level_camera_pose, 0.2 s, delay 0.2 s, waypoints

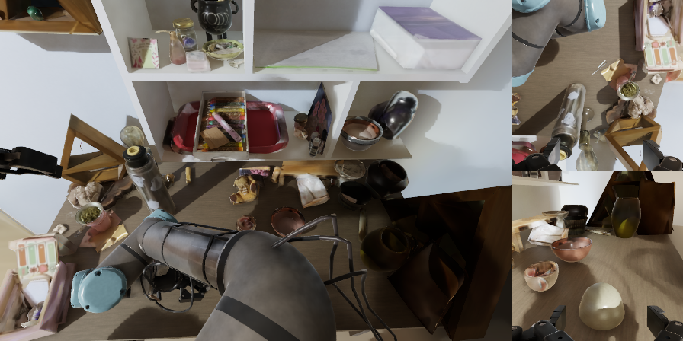R -98 707 234, 87 40 28, 31 0 -95, 87. L -386 342 274, -3 89 45, -100 -1 -5, 87. Camera 765, 2 76 64, 100 -3 0
R475677309587540528531500405087 L404586318497589545400499495087

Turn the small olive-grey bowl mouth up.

R483681311587540529532500405087 L404586318497589545400499495088
